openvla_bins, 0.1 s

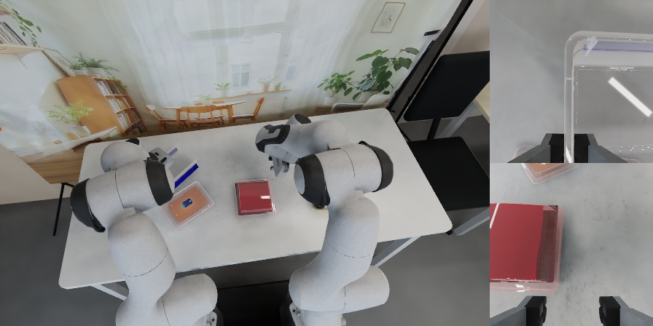R 117 1 1261, -32 55 77, -11 -83 55, 41. L -373 71 1269, 10 48 87, 65 -69 30, 7. Camera 1182, -2 -55 -83

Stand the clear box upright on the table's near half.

128 128 128 128 128 128 136 125 134 120 127 121 118 0
